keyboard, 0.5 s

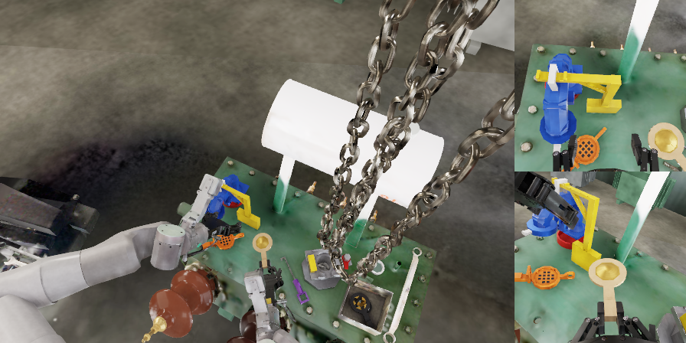R 22 990 295, -2 35 93, 97 -22 11, 14. L -87 940 407, 41 72 56, 88 -14 -46, 69. Camera 1107, 0 86 52, 100 0 0

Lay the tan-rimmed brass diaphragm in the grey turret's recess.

R> d71 r3 s18 q1 j5 x14 L> a40 r7 w54 i13 q1
